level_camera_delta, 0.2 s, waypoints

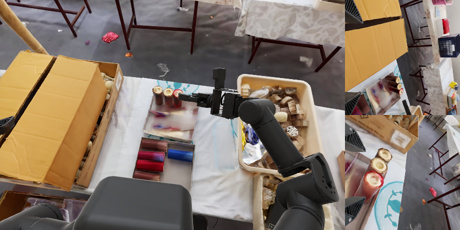R 63 768 481, -61 59 52, 79 52 33, 78. L -443 478 262, 46 58 67, 83 -1 -56, 108. Camera 923, 0 89 45, 100 0 0

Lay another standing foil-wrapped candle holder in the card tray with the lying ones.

R504503502513489495500
